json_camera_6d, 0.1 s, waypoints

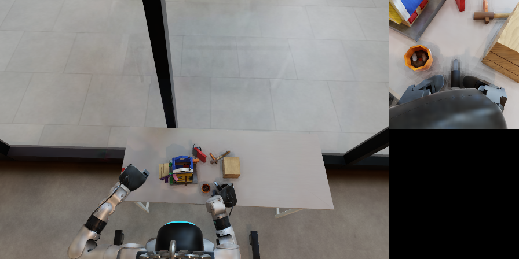R 116 280 1092, -34 -6 94, 85 -45 28, 30, tips -21 68 129, -22 104 123, -51 43 53. L -234 200 947, -13 20 97, 81 -54 22, 0, tips 18 80 120, 12 81 120, 47 33 51. Camera 1110, 2 -45 -89
{"right": {"position": [0.116, 0.280, 1.092], "rotation": [-0.409, -0.889, -0.204, 0.847, -0.454, 0.278], "gripper": 0.030, "thumb": [-0.021, 0.068, 0.129], "index": [-0.022, 0.104, 0.123], "middle": [-0.051, 0.043, 0.053]}, "left": {"position": [-0.234, 0.200, 0.947], "rotation": [-0.569, -0.817, 0.096, 0.812, -0.540, 0.221], "gripper": 0.000, "thumb": [0.018, 0.080, 0.120], "index": [0.012, 0.081, 0.120], "middle": [0.047, 0.033, 0.051]}}

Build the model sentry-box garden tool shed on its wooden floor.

{"right": {"position": [0.117, 0.280, 1.092], "rotation": [-0.411, -0.891, -0.190, 0.850, -0.451, 0.273], "gripper": 0.036, "thumb": [-0.020, 0.069, 0.129], "index": [-0.021, 0.103, 0.123], "middle": [-0.051, 0.043, 0.053]}, "left": {"position": [-0.233, 0.200, 0.946], "rotation": [-0.569, -0.817, 0.098, 0.813, -0.539, 0.222], "gripper": 0.000, "thumb": [0.018, 0.080, 0.120], "index": [0.012, 0.081, 0.120], "middle": [0.047, 0.033, 0.051]}}
